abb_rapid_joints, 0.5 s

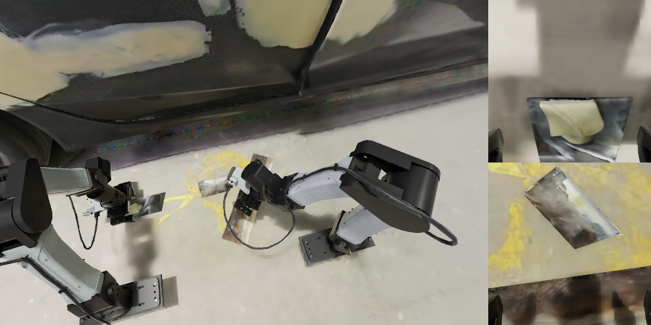R joints 45 93 25 15 0 -7, 230 -75 103, 43 43 -80, 77 -63 8, 98. L joints 4 118 52 -26 6 -85, 290 317 28, -3 -10 -99, 100 0 -3, 93. Camera -24 -20 822, 44 -11 -89, -25 -97 0
T_ROB_R: MoveAbsJ [45.5,93.0,25.3,14.7,0.2,-6.8], vmax, fine, tool0;
T_ROB_R: g_MoveTo 97.5;
T_ROB_L: MoveAbsJ [4.5,117.6,52.0,-26.2,5.5,-85.4], vmax, fine, tool0;
T_ROB_L: g_MoveTo 92.9;

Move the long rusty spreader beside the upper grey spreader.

T_ROB_R: MoveAbsJ [38.6,103.0,40.1,-9.2,-10.3,-59.1], vmax, fine, tool0;
T_ROB_R: g_MoveTo 98.2;
T_ROB_L: MoveAbsJ [6.7,98.0,61.1,-55.4,6.9,-76.6], vmax, fine, tool0;
T_ROB_L: g_MoveTo 98.2;
